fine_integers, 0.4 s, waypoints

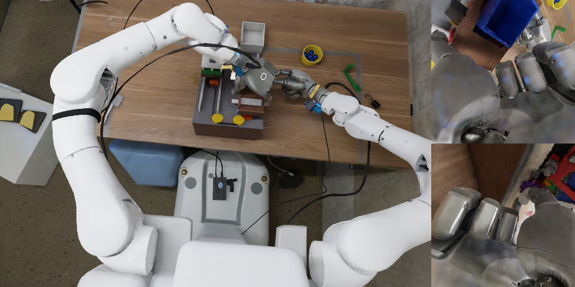R 548 -122 126, -10 96 -25, -68 12 72, 13, tips -57 -149 233, -55 -171 234, -29 -143 139, -8 -144 134, 11 -149 126. L 456 -44 227, 31 4 -95, -5 -100 -6, 93, tips -79 115 219, -80 226 219, -33 153 124, -12 156 120, 8 161 112. Camera 107 43 1037, 20 2 -98, 8 -100 0
54836,-12234,12598,-8987,20389,16404,1336,-5698,-14917,23323,-5505,-17062,23385,-2906,-14286,13906,-829,-14351,13416,1135,-14884,12603,45565,-4420,22657,-30470,896,-4868,9256,-7876,11545,21896,-8016,22617,21924,-3289,15340,12365,-1166,15581,12005,824,16128,11233

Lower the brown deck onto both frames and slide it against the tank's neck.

54845,-12247,12585,-8987,20397,16404,0,-5696,-14908,23327,-5499,-17049,23381,-2906,-14286,13905,-829,-14351,13416,1131,-14892,12596,45483,-4453,22691,-30474,918,-4848,5204,-7582,12339,22100,-7751,22009,22105,-3289,15341,12364,-1175,15598,11981,824,16128,11233
